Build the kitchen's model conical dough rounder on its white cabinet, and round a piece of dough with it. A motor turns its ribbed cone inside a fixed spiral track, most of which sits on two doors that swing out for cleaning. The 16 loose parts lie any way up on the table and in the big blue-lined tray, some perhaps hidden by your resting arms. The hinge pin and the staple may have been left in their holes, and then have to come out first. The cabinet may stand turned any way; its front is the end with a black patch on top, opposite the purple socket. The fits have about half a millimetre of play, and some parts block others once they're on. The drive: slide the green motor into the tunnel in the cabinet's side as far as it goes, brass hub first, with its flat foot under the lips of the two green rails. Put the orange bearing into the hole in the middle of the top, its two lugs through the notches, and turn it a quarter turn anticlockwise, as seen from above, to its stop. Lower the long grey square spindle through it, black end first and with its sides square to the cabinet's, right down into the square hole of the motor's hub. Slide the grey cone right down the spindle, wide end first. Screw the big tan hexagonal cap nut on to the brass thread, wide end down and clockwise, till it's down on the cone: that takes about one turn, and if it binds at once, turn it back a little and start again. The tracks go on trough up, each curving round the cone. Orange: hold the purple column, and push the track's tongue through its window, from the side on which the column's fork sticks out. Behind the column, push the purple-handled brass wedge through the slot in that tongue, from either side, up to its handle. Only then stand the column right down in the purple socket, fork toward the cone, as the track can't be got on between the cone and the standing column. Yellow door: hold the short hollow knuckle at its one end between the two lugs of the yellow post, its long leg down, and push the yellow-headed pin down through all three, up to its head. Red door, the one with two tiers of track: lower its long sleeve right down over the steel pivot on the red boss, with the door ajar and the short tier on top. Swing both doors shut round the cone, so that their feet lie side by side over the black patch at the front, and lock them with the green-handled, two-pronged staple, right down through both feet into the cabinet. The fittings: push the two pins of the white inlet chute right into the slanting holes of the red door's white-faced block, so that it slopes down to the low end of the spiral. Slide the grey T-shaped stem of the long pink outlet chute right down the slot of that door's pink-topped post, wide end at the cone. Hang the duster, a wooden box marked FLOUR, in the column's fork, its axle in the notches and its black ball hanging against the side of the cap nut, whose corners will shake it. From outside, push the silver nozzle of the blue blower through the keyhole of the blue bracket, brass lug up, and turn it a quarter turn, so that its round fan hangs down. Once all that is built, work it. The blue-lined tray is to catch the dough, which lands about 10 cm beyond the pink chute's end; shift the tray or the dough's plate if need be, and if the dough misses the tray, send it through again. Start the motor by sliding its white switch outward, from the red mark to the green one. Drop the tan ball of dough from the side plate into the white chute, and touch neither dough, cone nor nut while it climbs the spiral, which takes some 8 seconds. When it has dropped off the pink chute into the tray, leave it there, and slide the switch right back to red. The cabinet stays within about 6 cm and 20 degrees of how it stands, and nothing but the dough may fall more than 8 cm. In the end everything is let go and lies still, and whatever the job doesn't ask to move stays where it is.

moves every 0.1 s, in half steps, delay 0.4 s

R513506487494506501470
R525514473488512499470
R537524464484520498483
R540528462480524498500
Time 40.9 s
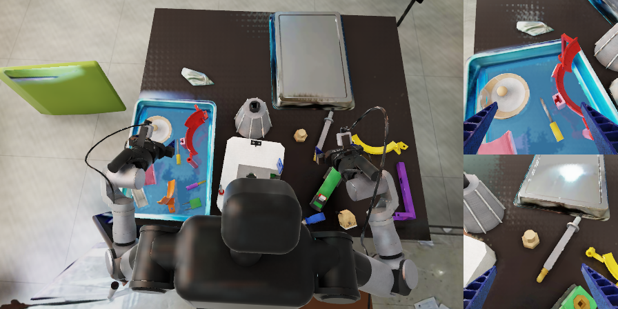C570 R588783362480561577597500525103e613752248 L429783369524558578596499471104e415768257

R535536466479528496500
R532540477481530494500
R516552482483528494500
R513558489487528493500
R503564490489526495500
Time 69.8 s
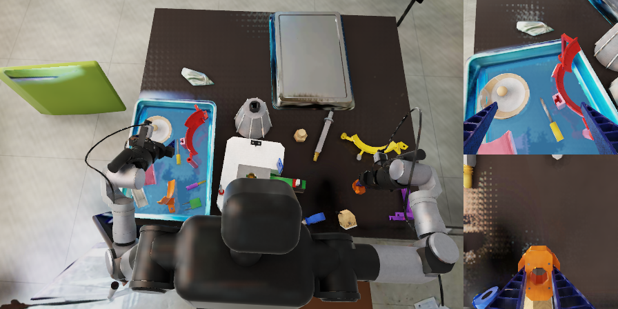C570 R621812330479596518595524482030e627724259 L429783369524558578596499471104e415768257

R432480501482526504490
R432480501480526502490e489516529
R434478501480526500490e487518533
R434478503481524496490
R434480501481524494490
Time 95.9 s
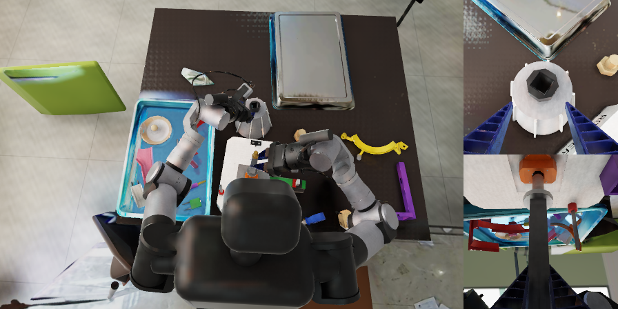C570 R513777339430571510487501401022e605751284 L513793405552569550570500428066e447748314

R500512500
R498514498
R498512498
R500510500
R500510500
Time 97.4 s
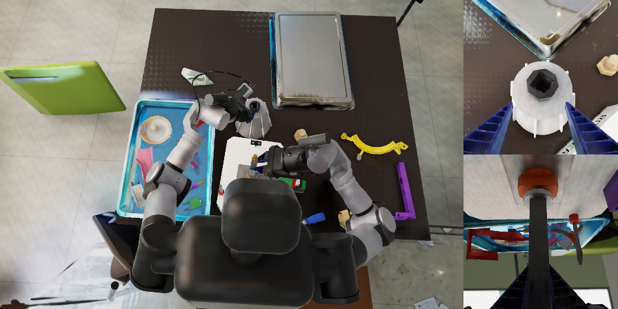C570 R514786339430571510487501401022e604754282 L513793405552569550570500428066e447748314

R500510498
R500510500
R500510500
R500500500
hold
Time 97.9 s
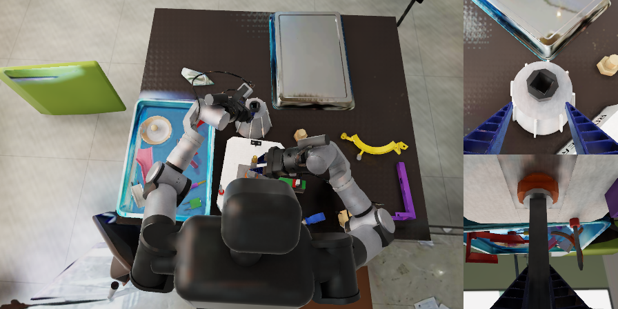C570 R514788339430571510487501401022e603755281 L513793405552569550570500428066e447748314

hold
hold
hold
R500502500500500500520 L515512509500500500507
R500502500500500500520 L524520516498502500507
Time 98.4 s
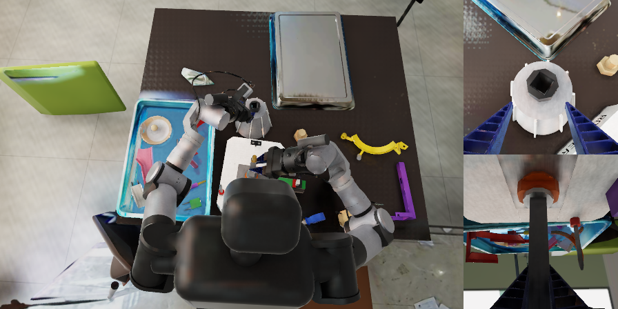C570 R513788339430571510487501401022e603755281 L513793405552569550570500428066e447747314

R500500500500500500516 L521518510
L511516511
L513516509
L513514509
L509512507
L507510505e505486508
L504506504e497488506
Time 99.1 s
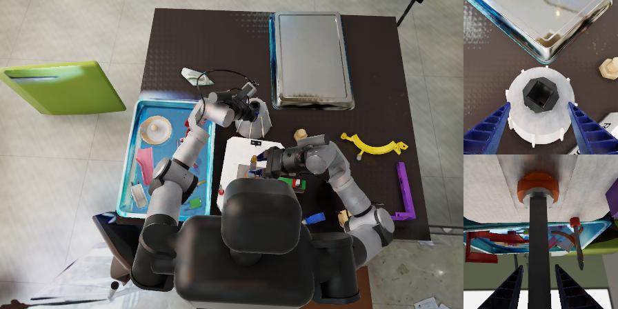C570 R513788339430571510487501401040e603755281 L517797408552570549569500428072e453744316

L500506504
L504508504
L508508503
L506508503
L504504504500500500460
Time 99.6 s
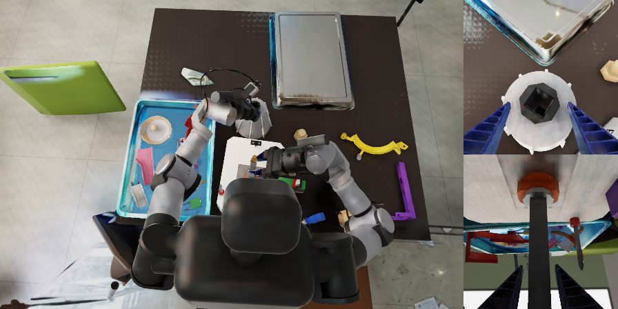C570 R513788339430571510487501401040e603755281 L519799410552570549569499428072e455741318

L502502500500500500460
L502500500500500500460
L502500500500500500460
L502500500500500500460
L502500500500500500460
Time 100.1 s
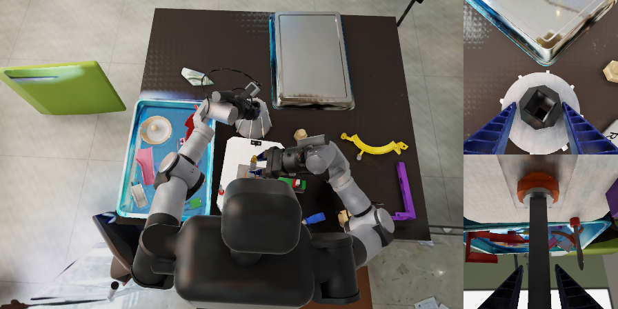C570 R513788339430571510487501401040e603755281 L520801411552570549569500428052e458740318

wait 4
R508494499 L502486498
R514486499 L502474498
R524476498 L502452502
R530472495 L502440504
R534468499 L503430494506500495490
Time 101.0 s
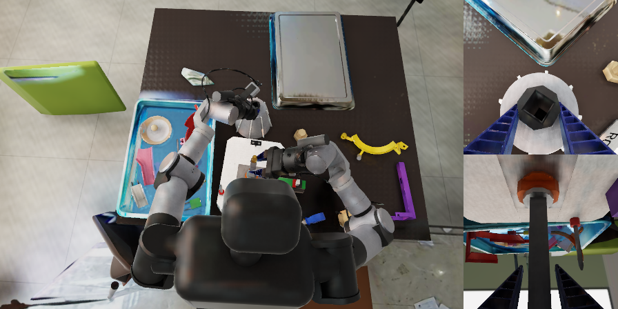C570 R513788339430571509487501401040e603754281 L520801411551570549569500428047e458740318

R536466498 L504424483507500491490
R541488512496510496510 L506426475505504489490
R543512524491518491510 L504424476505504489490e455500497
R541522530489520489505 L504424478505502489490e458498498
R538518534489520491500 L503428474505504489490
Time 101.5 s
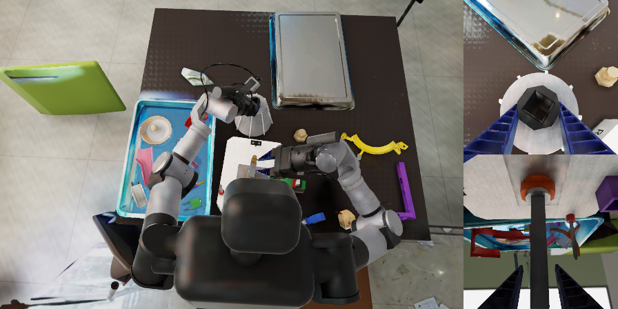C570 R520781339430571509487500401040e608751280 L520789409552569550570498429047e452740318

R536518537491520491500 L505428471505504489490
R536520539491520489500 L503424474505504489490
R534520537493520489500 L505424473505504489490
R532520539493520489500 L503426472505504491490
R530520539495520490500 L503428470503506492490
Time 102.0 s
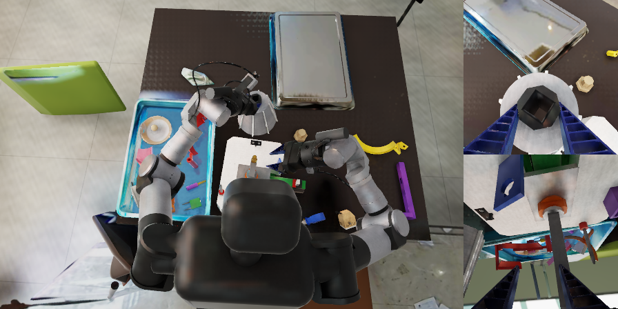C570 R531784346437577514471494404049e610747280 L520772402559564550568494427047e442741317

R530520539497520490500 L503428470503506492490
R530522537495520490500 L503426470503506492490
R528520537497522490500 L504426465505508493490
R528522537499522492500 L504428465505508493490
R528524535499520492500 L504428463503508494490
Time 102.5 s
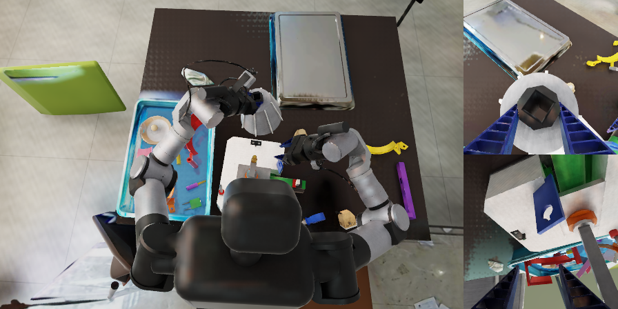C570 R540789356449584520453492412049e610745284 L520755394565558549565491425047e436739317

R532526535499522492500 L504430461504508496490
R530524535499524494500 L502430462504508496490
R529526531499524494500 L502432460504508498490e503482508
R529526531501522494500 L502434458504508500490e505480510
R531528529504522496500 L503434453502510498490
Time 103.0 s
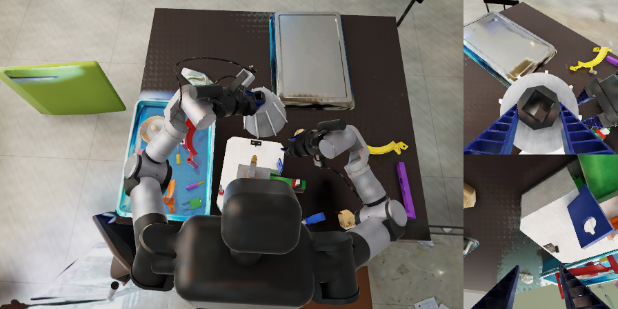C570 R549795366462588527435495424049e608745286 L521739385571555545560488420047e433735318

R531530529504524496500e485522493 L501436452502510500490
R533534525502524498500e483524494 L499442452502508502490
R531532525502524500500 L499446448502510504490
R535534525504524500500 L496452442503510508490
R531536523504522502500 L494456440503508508490
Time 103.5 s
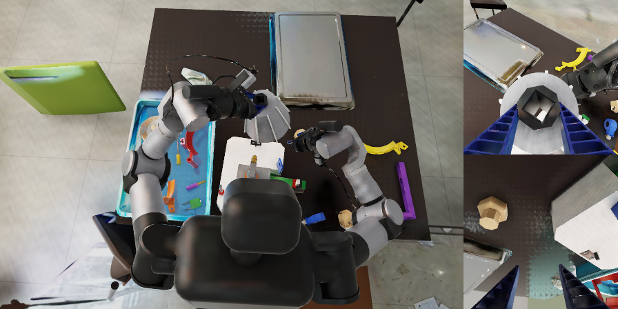C570 R557801374473589536421500439049e607747287 L521726374574555540554488416047e433730320

R530538521502522502500 L493470436503508512490
R528536521502520502500 L491484437503508514490e474448499
R517522512500512502500 L496490460503506508490e465456496
R509512505500506502500 L495502472503502508490
R505506506502504502500 L494512464503502508490
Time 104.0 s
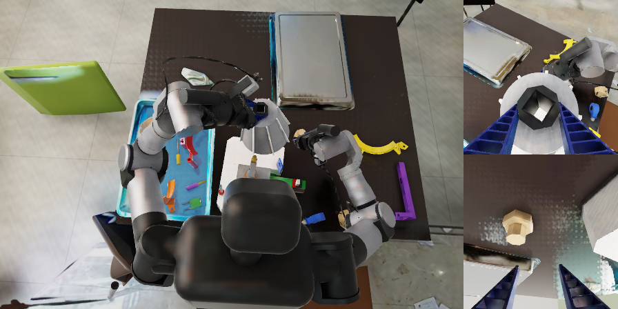C570 R567811382484588544409503459049e603752285 L520715358573560533547491412047e432721322

R504508504500504502500 L494512462503502508490
R504506502 L496504482e477472492
R505506506500504502500 L499502488502502504490e473468491
R505508510502506502500 L497506488502500504490
R503506506 L501504488
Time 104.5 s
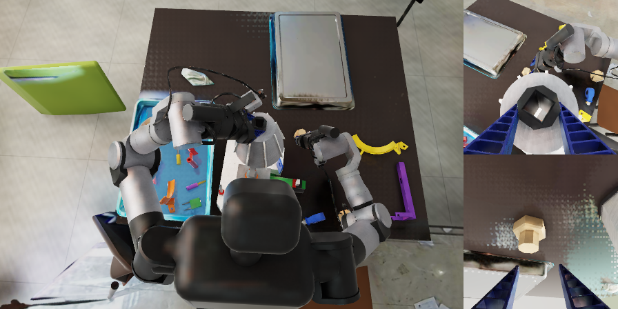C570 R570815385487588546406503467049e601754285 L518716347568566531544496410047e428713322

R502506504500504502500 L499502492502500502490
R505508506 L499504490e487482495
R507508505500504502500 L499504490502500502490e485480493
R502502504 L499500494
R500502504502504500500 L499500494500500502490
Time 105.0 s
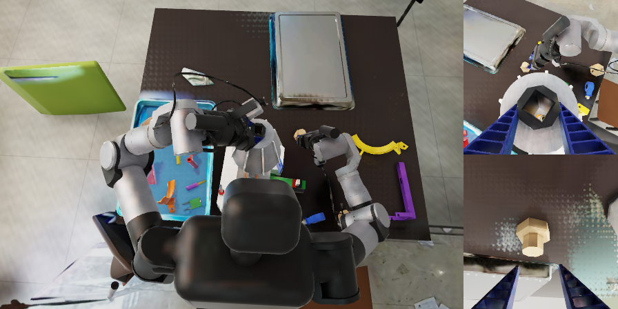C570 R572817386488587547405502470049e600754285 L517718343566569530544497410047e424710321

R502504504 L499502494
R500506502500502502500 L499504492
R502508502 L499504492502500502490
R500504502 Le491486495
Le491488495
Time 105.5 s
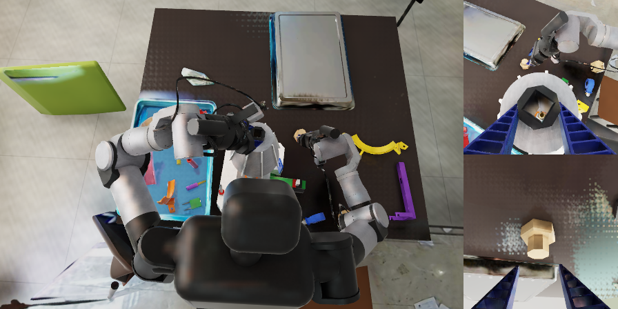C570 R573818387489587548404502473049e599755285 L517719341565570530544498410047e423707320

L500494502
L502496500
L502496500
L502496500
L502496500
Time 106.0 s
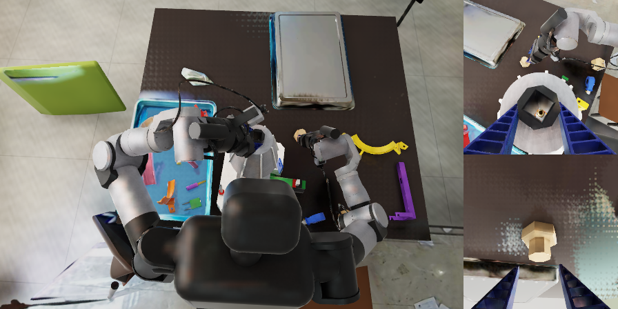C570 R574819387489587548403502474049e599755286 L517721340564571531544499410047e422706320

L502496500
L500496502
L500496502
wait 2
L500500502
L500504500
L502508500
L502510500
L500512500
L500512500
L500510500
L500510500
L498510500
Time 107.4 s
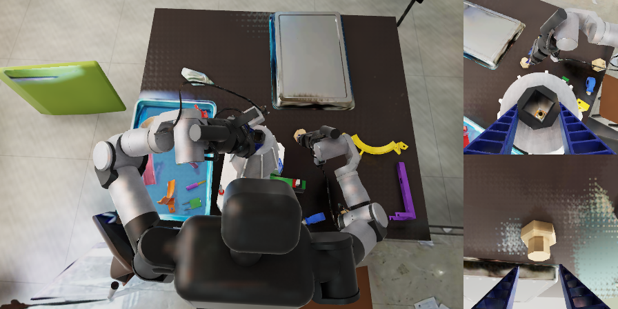C570 R574819388489587548403502474049e599755286 L517722340564570531544500410047e421707319

L498510500
L500514500
L500520500
L498522500
L498522500
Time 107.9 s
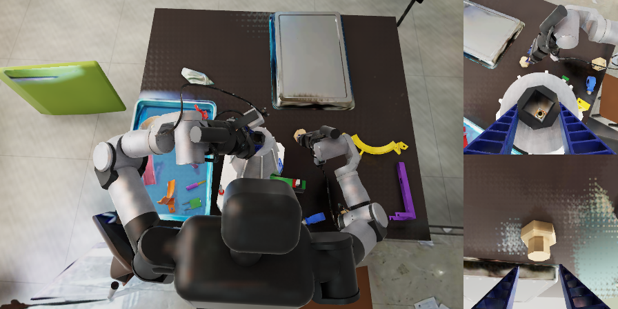C570 R574819388489587548403502474049e599755286 L517724340564570531544500410047e421709319

L498522500
L498522500
L498514500
L500514500
L500516500
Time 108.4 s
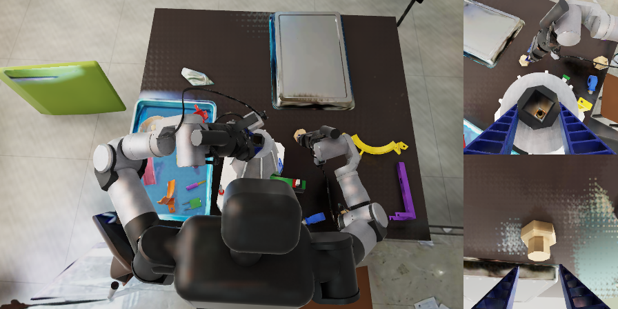C570 R574819388489587548403502474049e599755286 L517728340564570531544500410047e420711319

L498514500
L500510500
L500510500
L500510498
L500510500
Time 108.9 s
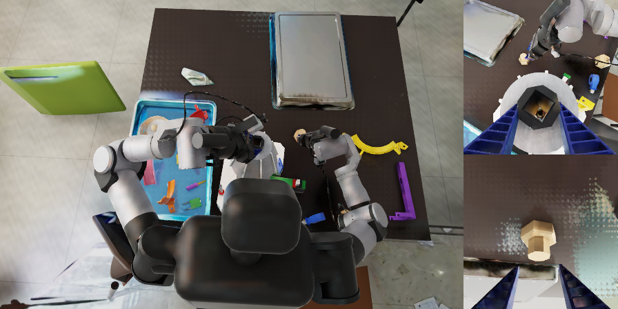C570 R574819388489587548403502474049e599755286 L517732340564570531544500410047e419714318

L498512500
L498514500
L500514500
L500508500
hold
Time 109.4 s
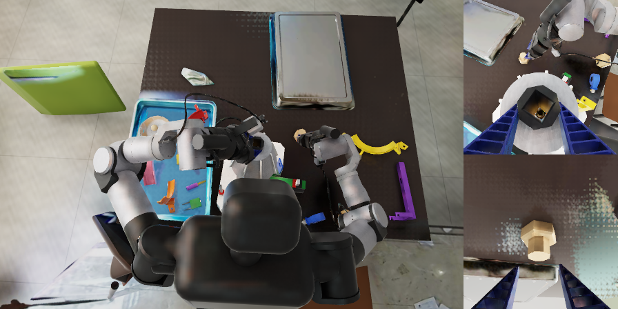C570 R574819388489587548403502474049e599755286 L517734340564570531544500410047e418715318

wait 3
L500500498
L500498500
L500516500
L498536500
L498550498
L500548498
L500548498
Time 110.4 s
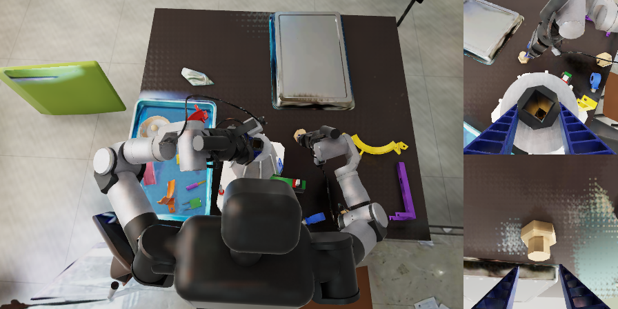C570 R574819388489587548403502474049e599755286 L517736340564570531544500410047e418716317

L500548498
L498548498
L500548496
L500548498
L500548498
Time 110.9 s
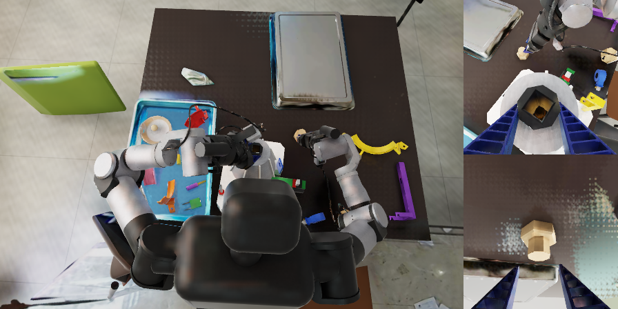C570 R574819388489587548403502474049e599755286 L517748340564570531544500410047e416724315

L500548498
L500546496e500538484
L500528496e503526490
L498524498
L500528500
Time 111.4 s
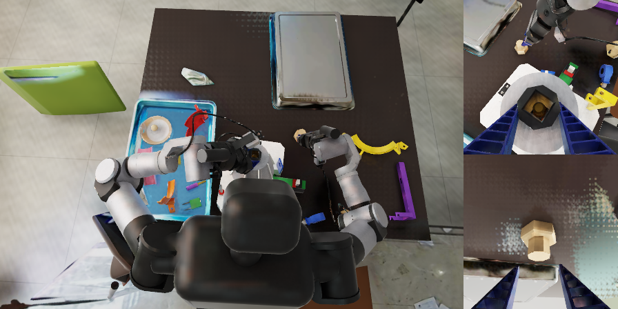C570 R574819388489587548403502474049e599755286 L517760340564570531544500410047e414731311

L500528498
L500518500
L500516500
L500516500
L500514498
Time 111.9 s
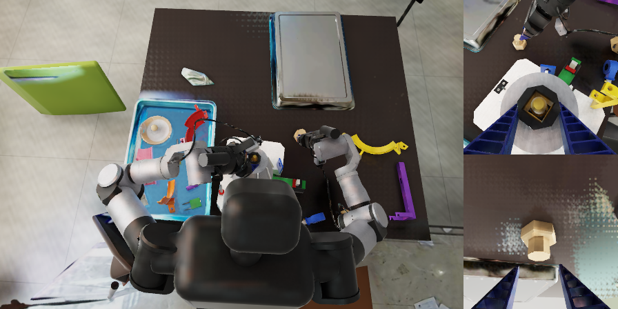C570 R574819388489587548403502474049e599755286 L517768340564570531544500410047e413737308

L500512500
L500508500
L500508500
L500508500
L500508500
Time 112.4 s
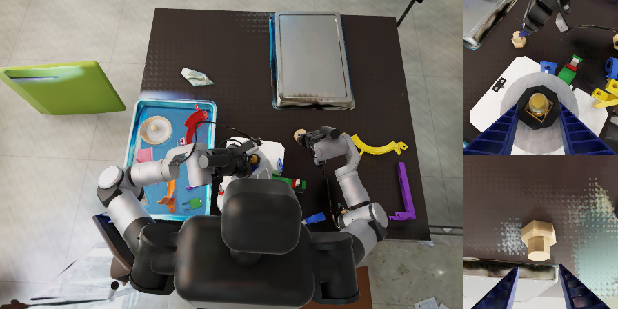C570 R574819388489587548403502474049e599755286 L517772340564570531544500410047e413739306

L500506500
hold
hold
hold
hold
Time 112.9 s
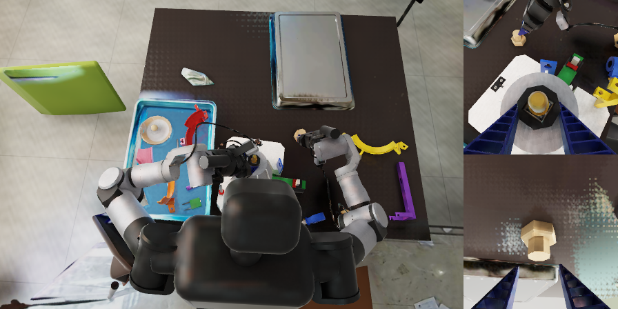C570 R574819388489587548403502474049e599755286 L517774340564570531544500410047e413740306

R499518510500502502508 L500502500498500500514
R496530519500504502508 L500502500498500500511
R497526510 L498502498498500500509
R499520508 L498502496
R499522510 L498504498
R497520508 L496504498
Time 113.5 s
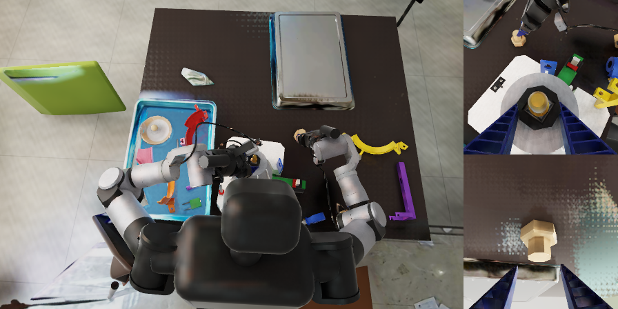C570 R573821389488587549403501475055e598756286 L517774340564570531544499410052e413740306

R499516506 L496504496
R501512506 L498504498
R500508502 L498504498
R498508502 L498504496
R498510504 L498504496
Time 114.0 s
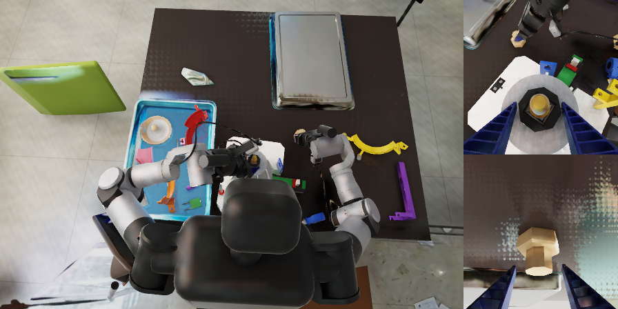C570 R573826392488587549403501476057e594756289 L518773340565570531544499410057e413740306

R498510504 L498504496
R498510504 L496504496
R498506502498500500460 L496504496
R500502500498500500460 L498504498
R500502498500498498460 L498504498
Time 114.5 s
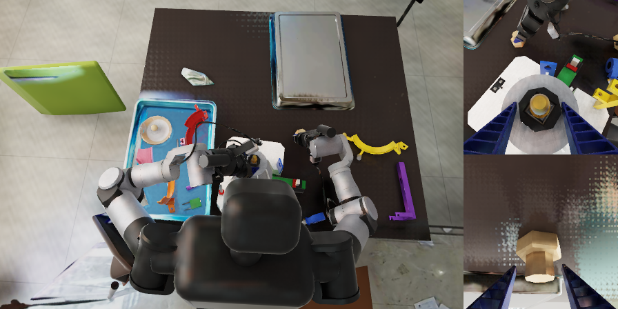C570 R572829393489587549403501476057e592756291 L518773340565570531544499410057e413740306

R500502498500498498469 L498504498
R500502498500500500468 L498504498
R502502498500500500468 L498504498
L498502498
R502502498
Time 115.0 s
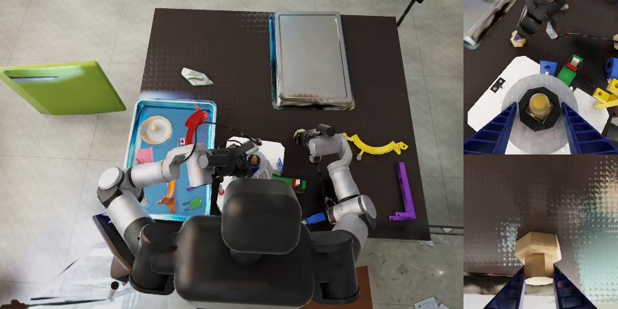C570 R572829394489587548403501476032e592756292 L518773340565570531544499410057e413740306

R502502498
R502502498
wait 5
R500490498 L496498498
R500476498 L494494499
R498456504 L491490495
R499442506 L489488493
R491436493504500502490 L487484491
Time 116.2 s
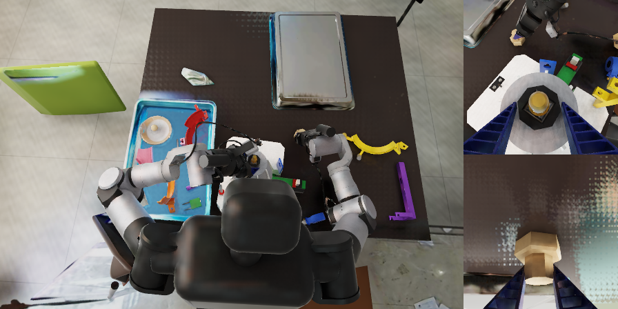C570 R572829393489587548403501476032e592756291 L517774340564570530544499410057e413740306

R482434482506500501490 L485484491
R478436478508500499490 L483484492
R476434480508498501490 L483484492
R474434479508496501490 L485482491
R476434480508496501490e508504483 L485482491
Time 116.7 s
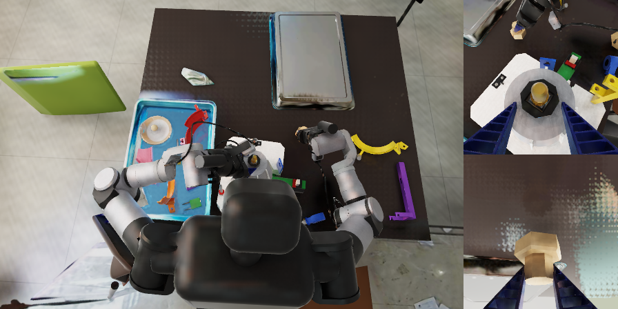C570 R572818391489587548403501476032e597754289 L514770339564570530544499410057e410737305

R474436479506494501490e505504487 L483484492
R472436479506494501490 L481486494
R472436479506492501490 L481488494
R470436479504490502490 L479490496
R472438479504490502490 L479492496
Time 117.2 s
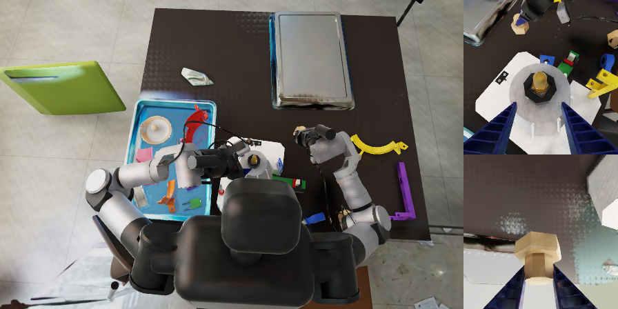C570 R566802384488584552404502474032e601754284 L510766336564571530544499410057e406734303

R468434479506490503490 L478492496
R467436477504488504490 L478494496502502500500
R467438477504486502490 L478496498
R469438477504484500490e499492512 L478498498
R465440473502482502490e497492514 L476498498
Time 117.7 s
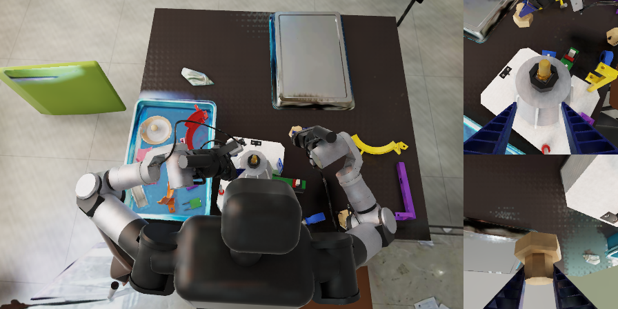C570 R559789378483583553406502467032e604753283 L505763336564571530544499410057e401731300

R463440474502482504490 L476500500
R465442473502482502490 L476500500e483500472
R463442474502480500490 L482502502e488504477
R463444474502478500490 L488502501
R463446474500478500490 L492502501
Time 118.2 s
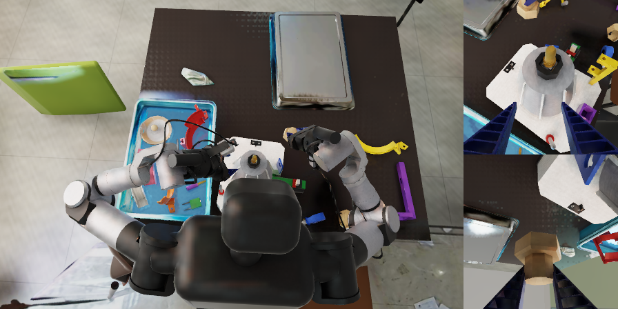C570 R550774369474582550412501453032e605749285 L498762335564570530543499410057e395727294

R461446472500478500490e513452529 L492502501
R459446472500478500490e515444529 L492502501
R459452470498476498490 L492502503
R457456470498474498490 L492502503
R455458470498474498490 L492502503
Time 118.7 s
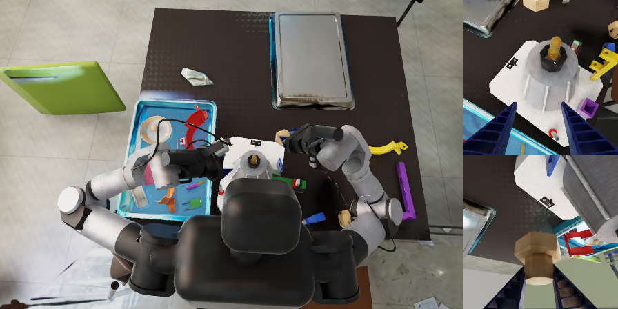C570 R540761360464583543423500436032e606743291 L494762335564570530543499410057e392727290

R450462467498474498490e497446530 L492502503
R449466469498474498490e501442528 L494504503
R472480485500486498490 L496502502
R474488485502488498490 L496502502
R470492479500486498490 L496502502
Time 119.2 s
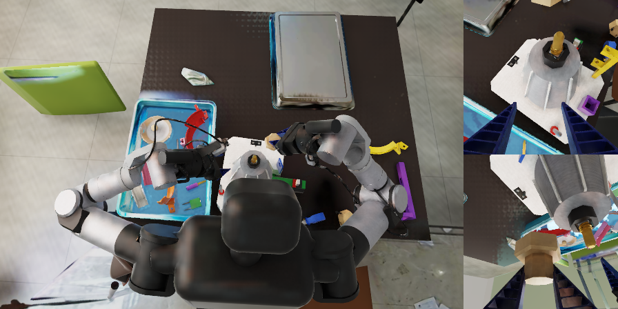C570 R529751351456585530440498420032e605733299 L492763336564570530543499410057e391726288

R467490477500484500490e497472512 L496502500
R476494484502490500490e507470505 L494504503
R483500490502494498490 L494504503
R489500491 L496502502
R489498493500496500490 L498502502
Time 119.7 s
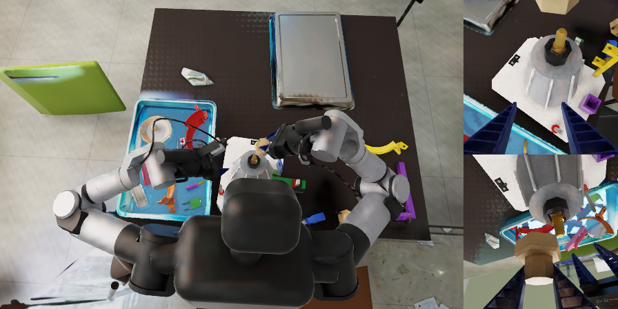C570 R520747345454586522453498412032e604726304 L491763336564570530543499410057e390726287

R489500491 L496504502
R487500491502496500490e504488500 L496504502
R491498495e508484497
R494498497 L500502502
R491500495502496502490 L498504502
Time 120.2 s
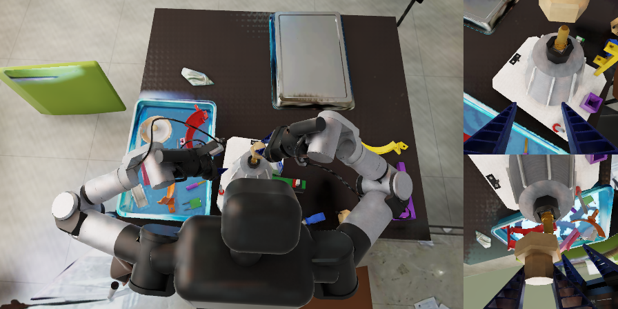C570 R517748342454587520457498410032e604722305 L490764336564570530543499410057e390726286

R491500493 L498504502
R491502493 L498504502
R492498497
R496498498
R496498500
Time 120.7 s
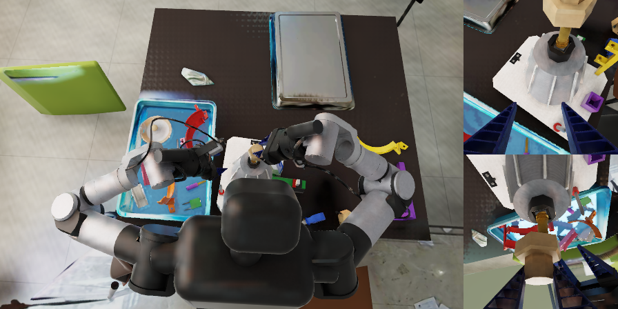C570 R516748341454586520460499408032e605721305 L489765337564570530543499410057e390726285

R496498500
R496496500
R496496500
R496496500
R498496500
R498496500
R498496500
R498496500
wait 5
R500504500
R500506498498498502490
R500512498
R502512500498500502490
R502512498
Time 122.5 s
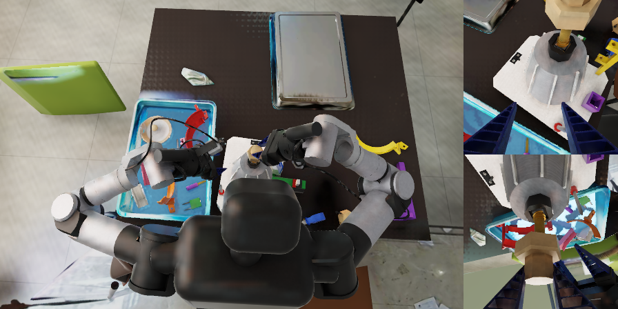C570 R515748340453586520460499408032e605721305 L489765337564570530543499410057e390726285

R502512500
R502512502
R502512500
R502512498
R502512498
